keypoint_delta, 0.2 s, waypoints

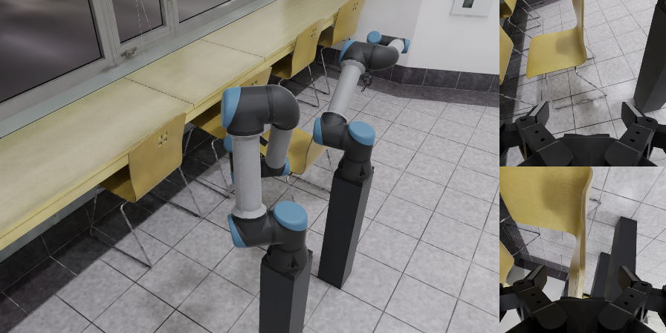R 592 1166 2196, -45 72 -52, 87 25 -42, 85. L 46 1126 1499, 37 69 62, 69 24 -68, 85. Camera 1249, 0 62 78, 100 0 0

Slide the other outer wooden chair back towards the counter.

R491515491497500503505502500 L500500500503501497497499503
